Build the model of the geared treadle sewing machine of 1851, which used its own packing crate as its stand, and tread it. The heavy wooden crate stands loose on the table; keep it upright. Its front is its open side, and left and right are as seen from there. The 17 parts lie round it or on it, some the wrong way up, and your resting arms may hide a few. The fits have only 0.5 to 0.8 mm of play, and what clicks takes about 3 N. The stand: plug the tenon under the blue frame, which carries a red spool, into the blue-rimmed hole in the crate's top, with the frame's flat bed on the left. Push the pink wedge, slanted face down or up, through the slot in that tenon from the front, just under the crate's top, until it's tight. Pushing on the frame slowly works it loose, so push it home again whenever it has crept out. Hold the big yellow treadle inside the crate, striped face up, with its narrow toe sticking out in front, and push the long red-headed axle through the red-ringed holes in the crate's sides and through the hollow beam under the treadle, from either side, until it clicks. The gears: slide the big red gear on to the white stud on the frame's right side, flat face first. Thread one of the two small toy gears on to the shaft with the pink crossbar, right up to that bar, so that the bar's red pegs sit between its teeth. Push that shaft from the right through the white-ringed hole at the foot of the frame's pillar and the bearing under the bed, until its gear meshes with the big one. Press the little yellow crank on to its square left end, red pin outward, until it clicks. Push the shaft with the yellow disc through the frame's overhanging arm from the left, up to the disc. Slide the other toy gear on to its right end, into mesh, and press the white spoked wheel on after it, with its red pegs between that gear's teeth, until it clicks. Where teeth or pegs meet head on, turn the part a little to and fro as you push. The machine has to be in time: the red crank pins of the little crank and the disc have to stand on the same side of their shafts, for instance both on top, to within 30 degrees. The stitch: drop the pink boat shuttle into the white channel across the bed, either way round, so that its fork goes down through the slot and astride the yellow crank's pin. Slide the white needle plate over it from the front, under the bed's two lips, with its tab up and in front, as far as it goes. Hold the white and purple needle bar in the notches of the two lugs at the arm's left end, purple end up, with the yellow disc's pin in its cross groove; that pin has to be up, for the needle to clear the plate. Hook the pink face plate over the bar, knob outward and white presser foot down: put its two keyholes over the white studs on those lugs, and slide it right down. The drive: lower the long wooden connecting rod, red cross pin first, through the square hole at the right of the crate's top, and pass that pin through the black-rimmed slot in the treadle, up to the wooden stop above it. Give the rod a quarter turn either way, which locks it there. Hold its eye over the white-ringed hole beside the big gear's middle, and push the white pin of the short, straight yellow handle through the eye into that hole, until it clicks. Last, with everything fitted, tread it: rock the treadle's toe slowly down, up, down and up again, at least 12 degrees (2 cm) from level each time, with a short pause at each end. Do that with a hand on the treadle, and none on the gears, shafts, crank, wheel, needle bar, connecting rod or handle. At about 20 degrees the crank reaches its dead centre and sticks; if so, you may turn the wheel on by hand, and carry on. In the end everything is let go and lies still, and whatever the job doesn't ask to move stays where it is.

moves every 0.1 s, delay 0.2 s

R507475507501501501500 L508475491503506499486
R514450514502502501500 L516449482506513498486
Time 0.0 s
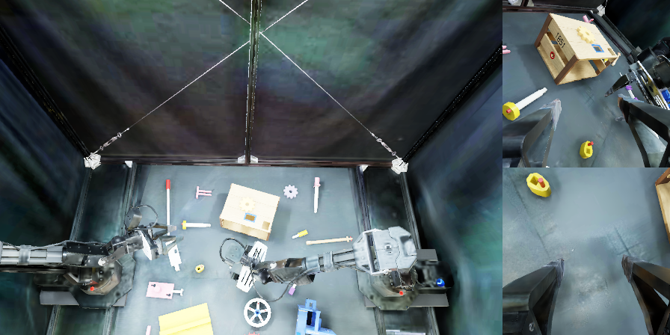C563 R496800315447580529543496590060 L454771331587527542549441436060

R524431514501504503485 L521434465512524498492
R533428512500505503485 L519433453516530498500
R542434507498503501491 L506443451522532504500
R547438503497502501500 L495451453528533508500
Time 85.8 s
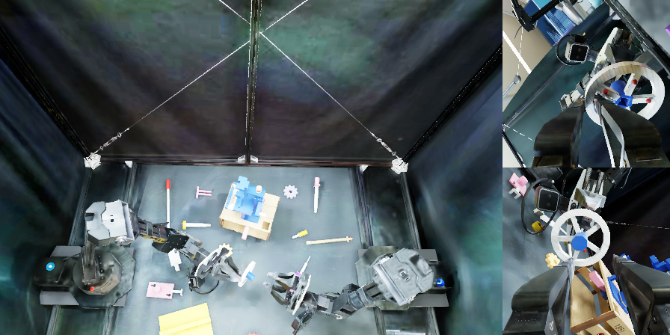C563 R519777298406497534519413545039 L503772296584496446539573556009

R499490499499498504500 L501499505
R500489498499498504500 L501499505
R500489498499498504500 L501499505
R501489499500499504500 L502500505
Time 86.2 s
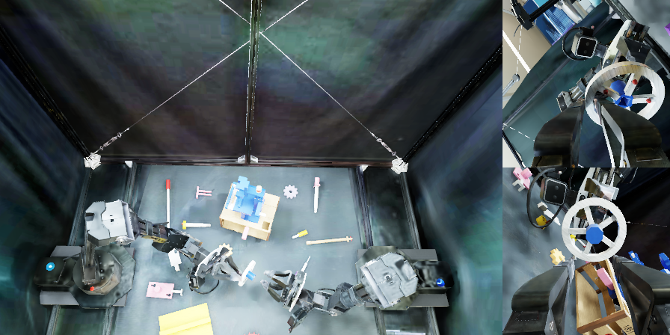C563 R517781300406497533519412544039 L503772296584496446539573556009

R501491500 L501500504
R501493500 L501499502
R501494500
R501496500
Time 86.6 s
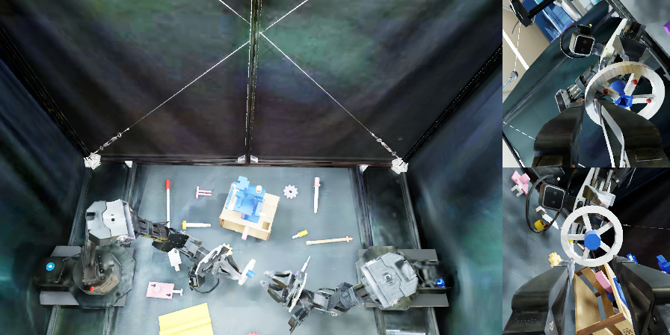C563 R517779299406494532520413544039 L503772297585495447538574555009

hold
hold
hold
hold
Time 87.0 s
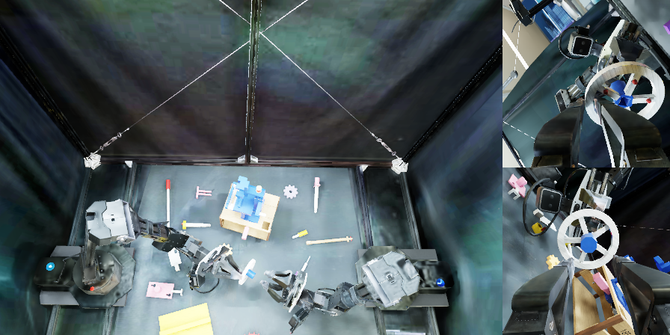C563 R517778299406493532522413545039 L503772298585495447538574555009

hold
R492502501498500500500
R485503503497500501500
R483503504497501501500
R484504505
R485505503501500499500
R487504503
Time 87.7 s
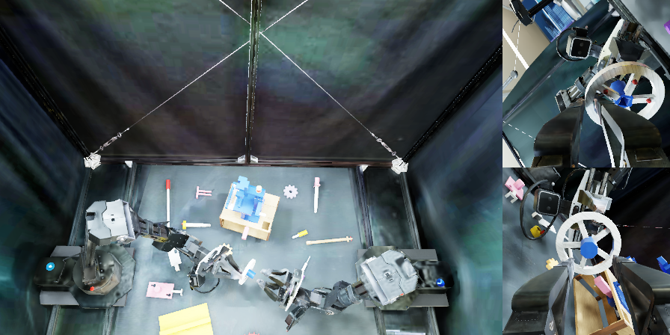C563 R514778300406493533523415547039 L503772298585495447539574555009

R491504503
R492504502
R491503502501500500500
R490503502
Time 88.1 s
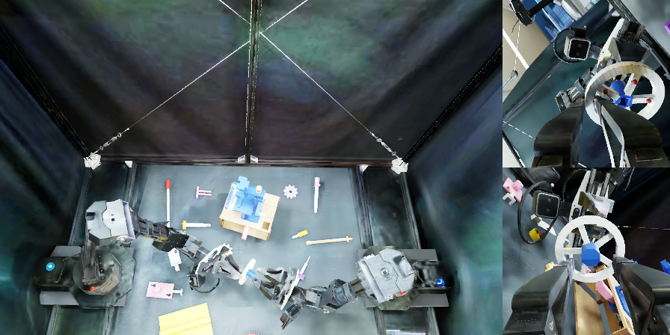C563 R511778301406493532523415547039 L503772298585495447539574555009

R490502503
R492503502
R495503501
R496504500
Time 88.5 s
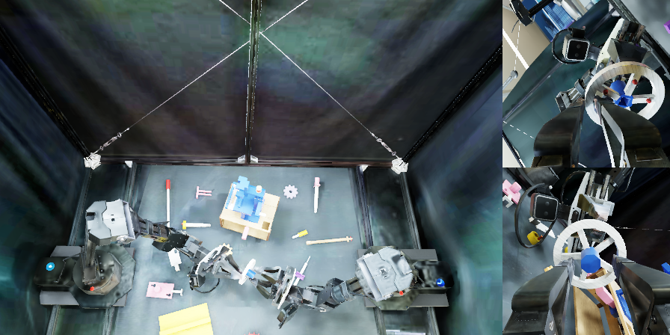C563 R509777302406492532524415547039 L503772298585495448539574555009

R497504500
R497504500
R497504500
R497502500
R498502501
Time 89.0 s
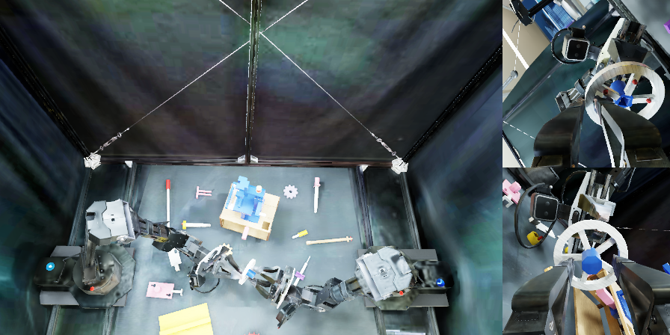C563 R508778302406492532523415547039 L503772298585495448539574555009

hold
hold
hold
hold
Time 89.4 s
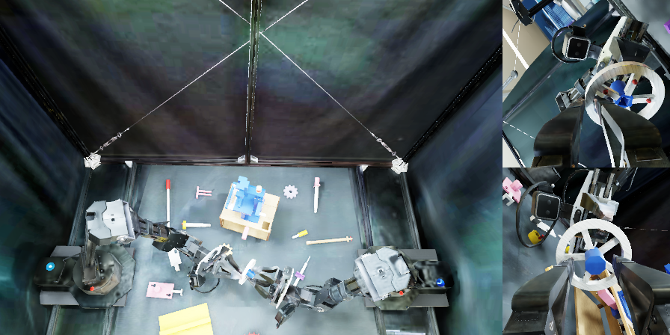C563 R508778302406493532523414546039 L503772298585495448539574555009

R500500500500500500470
R500500500500500500470
R500500500500500500482
R500500500500500500491
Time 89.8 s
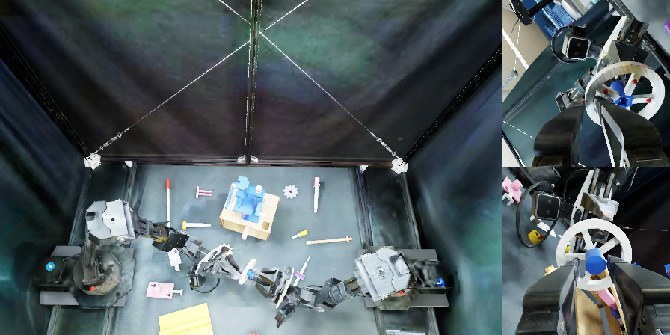C563 R507778302406492532523414546024 L503772298585495447539574555009

R500500500500500500491
R500500500500500500491
L500500500500500500514
L500500499500500500508
L493501505501500500505
L486502508
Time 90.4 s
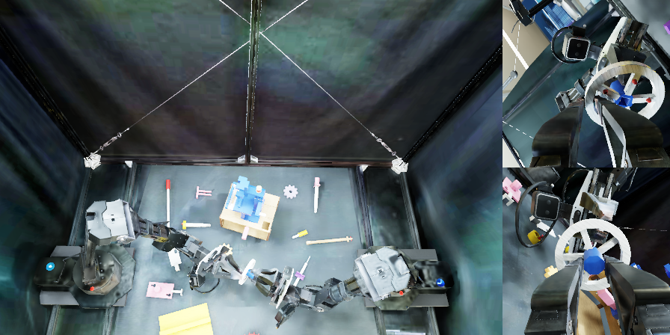C563 R507778302406492532523414546019 L503772298585495448538574555014

L482503509502500500500
L483505507
L485504504
L487504502
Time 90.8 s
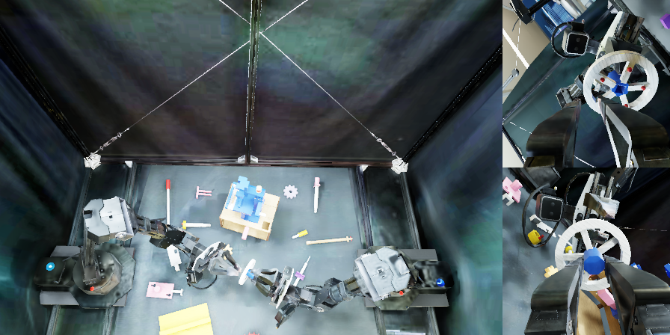C563 R507778302406492532523414546019 L500771301585494448539573556017

L488504502
L488504502499501501500
L488504502
L489505502
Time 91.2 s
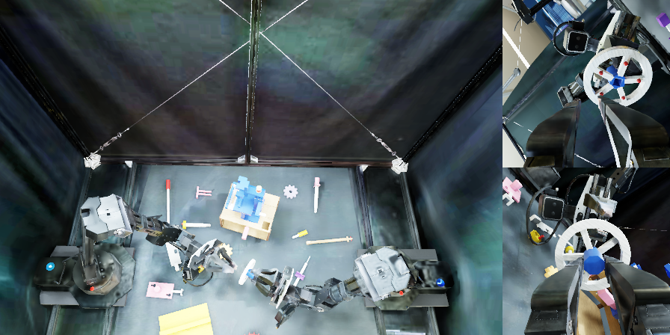C563 R507778302406492532523414546019 L497771303585494448539573556017

L491505500
L494505499
L495505497
L495504497
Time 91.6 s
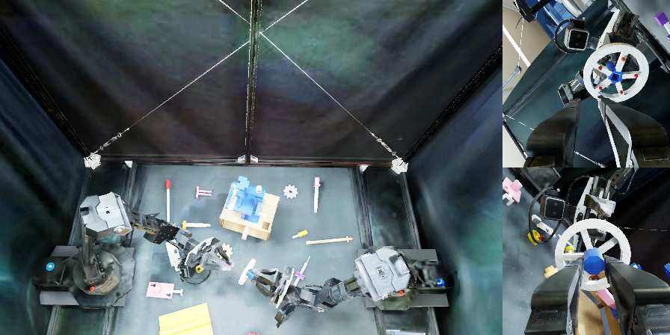C563 R507778302406492532523414546019 L495771304585494448539573556017

L495505497
L496504497
L497503498
L498502499
hold
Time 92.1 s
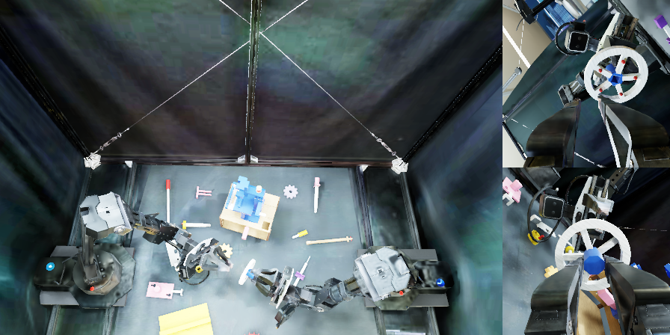C563 R507778302406492532523414546019 L494772304585494447539573555017

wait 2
R504490512491511506490
R508480525482522513490
R512480538476531517490
R515483546473535517490
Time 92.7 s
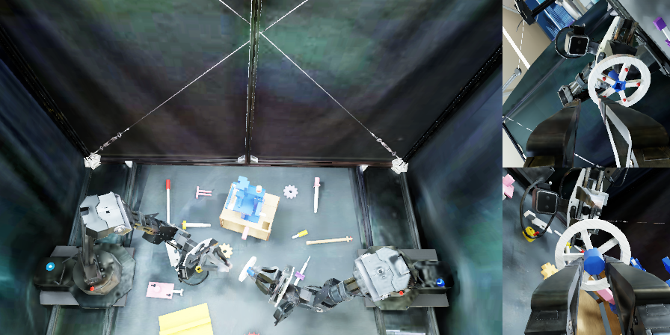C563 R508778306409492541529418549019 L494772303585495447539574555017

R519491544471536517490
R522496538470536517490
R525503527469535518490
R526507519468535518490
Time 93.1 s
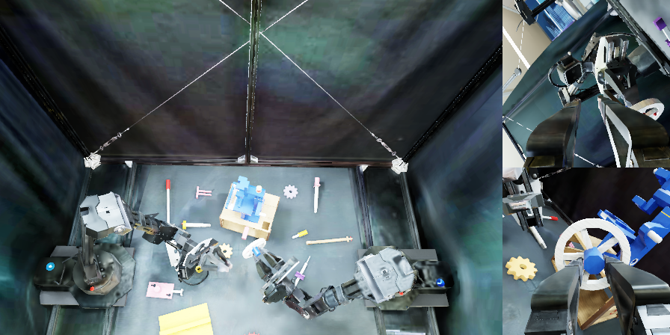C563 R513775320435496576564442551019 L494772303585495447539574555017

R524512506468534518490
R523515497467533517490
R519518484466531517490
R516518476465531517490
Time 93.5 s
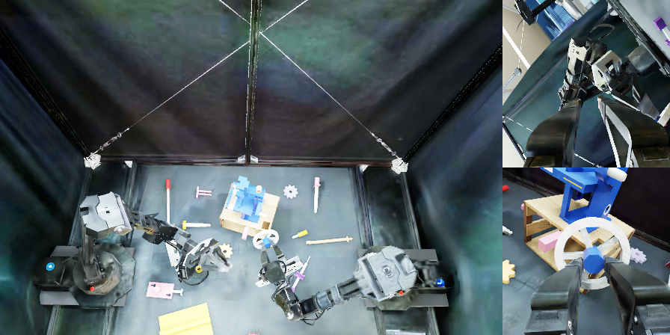C563 R522780326471520594591474533019 L494772303585495447539574555017

R510518464465530517490
R506517456464530516490
R500514445463529515490
R495511438462528515490
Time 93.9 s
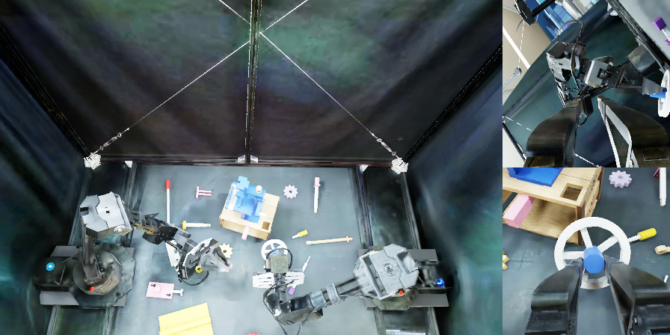C563 R529789317500556583600498501019 L494772303585495447539574555017

R489509430462526513490
R486509426462525512490
R485512438469519509490
R486517452477514506490
